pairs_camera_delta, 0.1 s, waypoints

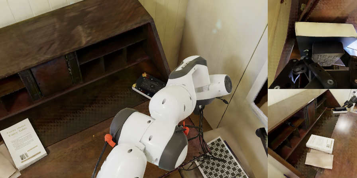R 139 15 1391, -62 10 78, -50 72 -49, 59. Camera 1198, 0 -56 -83

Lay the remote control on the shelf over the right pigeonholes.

position x=-2 y=-9 z=-17 rotation rx=+0.2 ry=-0.2 rz=-0.5 grip=-40
